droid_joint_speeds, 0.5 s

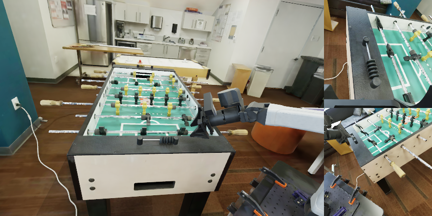R joints 11 97 83 -19 -17 -32, 471 122 218, 73 44 -52, 64 -70 31, 52. Camera 162 610 607, 64 -60 -47, -63 -76 11

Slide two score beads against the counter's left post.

[0.07, 0.29, 0.21, 0.08, -0.07, -0.16, 0.27]
